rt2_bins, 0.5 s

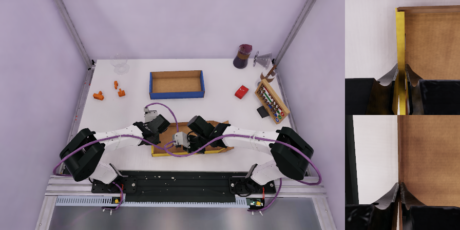R 144 -39 43, -3 56 -83, 100 6 0, 3. L 215 146 21, 52 5 -85, 6 -100 -2, 8. Camera -179 25 966, 49 2 -87, 1 -100 -2

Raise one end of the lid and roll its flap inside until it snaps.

0 129 128 128 128 128 127 255 128 128 128 127 128 129 255
